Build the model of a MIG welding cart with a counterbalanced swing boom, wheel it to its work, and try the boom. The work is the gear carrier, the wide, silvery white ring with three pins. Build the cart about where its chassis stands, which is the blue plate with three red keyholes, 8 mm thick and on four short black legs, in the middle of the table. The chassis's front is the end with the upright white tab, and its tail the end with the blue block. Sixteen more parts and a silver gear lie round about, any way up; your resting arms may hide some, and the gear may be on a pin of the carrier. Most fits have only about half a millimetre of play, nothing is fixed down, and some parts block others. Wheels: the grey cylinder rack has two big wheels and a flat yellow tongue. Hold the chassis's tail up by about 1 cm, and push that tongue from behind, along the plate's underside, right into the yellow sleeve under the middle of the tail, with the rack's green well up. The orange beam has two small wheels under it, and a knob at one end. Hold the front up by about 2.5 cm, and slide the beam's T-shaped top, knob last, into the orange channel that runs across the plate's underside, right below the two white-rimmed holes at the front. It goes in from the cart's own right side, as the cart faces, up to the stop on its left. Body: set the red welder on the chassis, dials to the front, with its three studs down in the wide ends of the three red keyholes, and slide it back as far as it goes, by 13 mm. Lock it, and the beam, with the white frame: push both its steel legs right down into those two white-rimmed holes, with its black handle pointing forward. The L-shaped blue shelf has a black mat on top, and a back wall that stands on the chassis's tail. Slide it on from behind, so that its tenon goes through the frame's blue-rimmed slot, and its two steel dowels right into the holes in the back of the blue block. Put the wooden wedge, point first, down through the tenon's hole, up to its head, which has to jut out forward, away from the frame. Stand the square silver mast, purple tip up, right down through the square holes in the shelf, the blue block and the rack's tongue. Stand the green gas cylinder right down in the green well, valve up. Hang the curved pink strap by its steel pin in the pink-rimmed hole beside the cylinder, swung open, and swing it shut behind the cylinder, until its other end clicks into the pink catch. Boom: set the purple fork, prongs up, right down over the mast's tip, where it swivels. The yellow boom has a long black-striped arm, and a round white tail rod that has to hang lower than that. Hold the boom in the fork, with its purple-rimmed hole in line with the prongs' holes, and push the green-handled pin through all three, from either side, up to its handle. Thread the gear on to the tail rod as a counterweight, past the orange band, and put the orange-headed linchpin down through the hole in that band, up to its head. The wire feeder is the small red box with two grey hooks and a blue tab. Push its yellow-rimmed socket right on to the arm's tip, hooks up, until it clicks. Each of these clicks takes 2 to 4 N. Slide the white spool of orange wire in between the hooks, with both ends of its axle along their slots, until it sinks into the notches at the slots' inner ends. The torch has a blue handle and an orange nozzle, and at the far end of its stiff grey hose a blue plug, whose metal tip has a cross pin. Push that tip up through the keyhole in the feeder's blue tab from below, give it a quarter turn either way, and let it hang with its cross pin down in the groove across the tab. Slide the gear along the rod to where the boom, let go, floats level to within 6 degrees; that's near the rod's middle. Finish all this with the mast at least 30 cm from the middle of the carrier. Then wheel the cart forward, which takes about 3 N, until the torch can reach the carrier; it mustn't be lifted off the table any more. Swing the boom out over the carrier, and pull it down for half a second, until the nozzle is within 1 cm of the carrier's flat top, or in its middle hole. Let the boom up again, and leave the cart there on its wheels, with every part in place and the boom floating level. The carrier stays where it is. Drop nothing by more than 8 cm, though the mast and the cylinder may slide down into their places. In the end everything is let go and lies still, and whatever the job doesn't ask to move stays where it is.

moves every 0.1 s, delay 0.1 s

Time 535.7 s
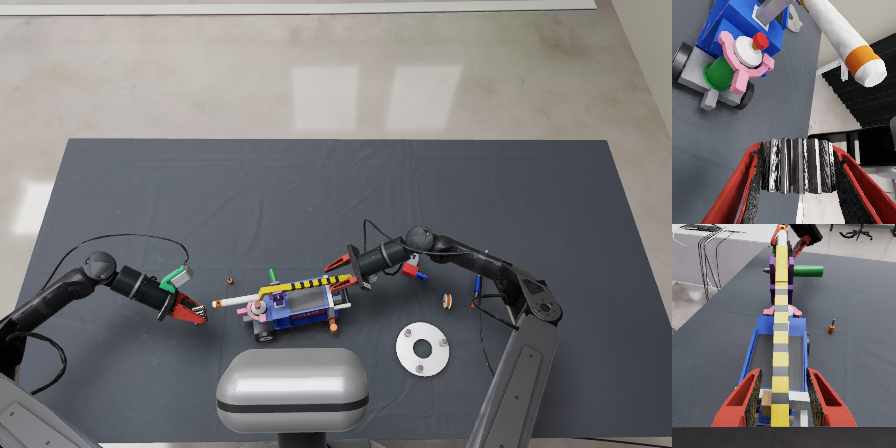C563 R499756343414546476473499596041 L430756319583548471519427434042

R497502497
R496503497
R496503497
R497502497
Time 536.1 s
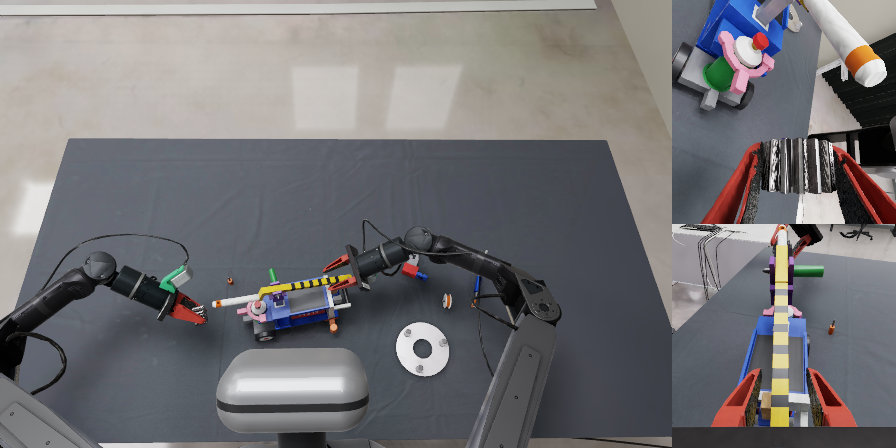C563 R498756343414546476473499596041 L430756319583548471519427434042

R498502497
R499502498
R499502498500500500460
R499502498500500500460
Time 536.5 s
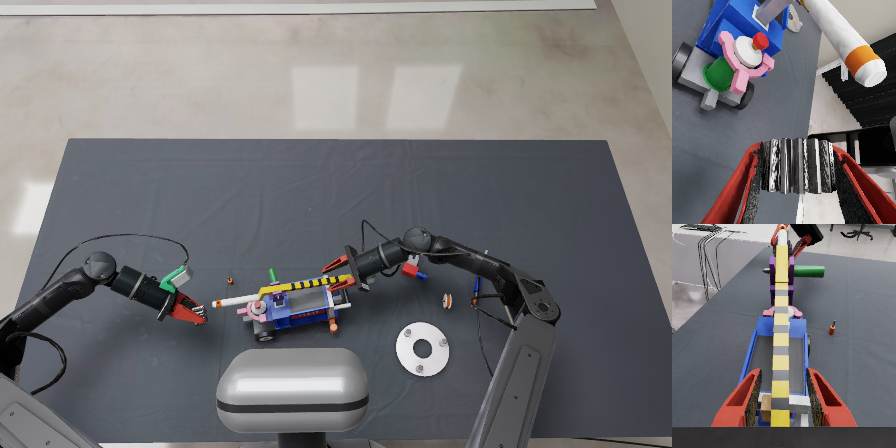C563 R497756343414546476473499596034 L430756319583548471519427434042

R499501498500500500474
R500500499500500500487
R500500499500500500487
R501500500500500500487
R501501500
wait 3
R501494500501500494490
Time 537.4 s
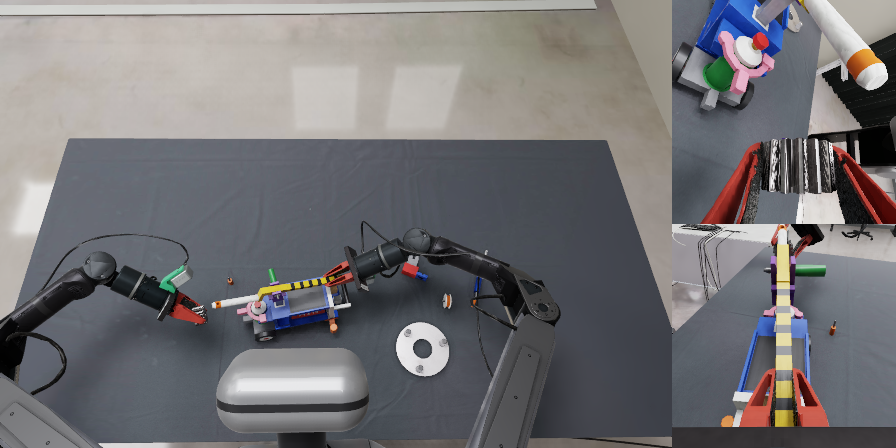C563 R497757342414546476473499596014 L430756319583548471519427434042

R503487501503500488490
R504483503506499486490
R503480503507499486490
R502480502506499486490
